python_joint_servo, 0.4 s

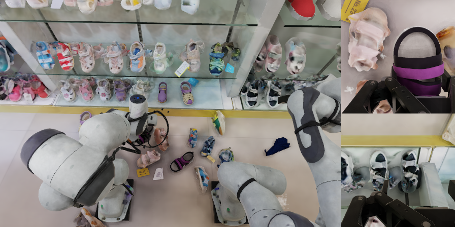R joints -8 -55 -28 -151 -10 125 -27, 332 -524 415, 48 0 -88, 0 100 0, 88. L joints 7 -24 -38 -168 -22 141 34, 274 184 117, -8 6 -99, 71 71 -1, 62. Camera -192 9 1108, 54 1 -84, 3 -100 0
right.servo_j([-0.133, -0.952, -0.491, -2.631, -0.182, 2.187, -0.472])
right.gripper.move(0.088)
left.servo_j([0.121, -0.425, -0.669, -2.937, -0.376, 2.460, 0.590])
left.gripper.move(0.062)

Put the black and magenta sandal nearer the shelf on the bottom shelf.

left.servo_j([0.122, -0.439, -0.672, -2.941, -0.373, 2.456, 0.586])
left.gripper.move(0.023)
